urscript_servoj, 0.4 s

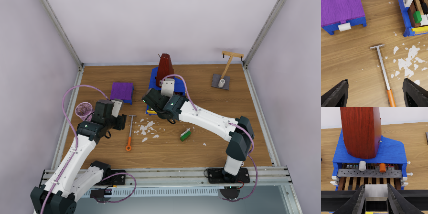R joints 58 103 94 -50 49 49, 335 -10 247, 82 -11 -56, -12 -99 3, 22. L joints -18 53 47 -46 -1 -1, 251 226 182, 61 -18 -77, -28 -96 0, 60. Camera -146 26 968, 50 0 -87, -1 -100 -1
servoj([1.0114, 1.7975, 1.6424, -0.8648, 0.8503, 0.8577]) # right
rq_move(193) # right
servoj([-0.3155, 0.9193, 0.8290, -0.7950, -0.0196, -0.0212]) # left
rq_move(84) # left

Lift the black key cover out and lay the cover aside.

servoj([0.9216, 1.6487, 1.6016, -1.1520, 0.5872, 0.9612]) # right
rq_move(255) # right
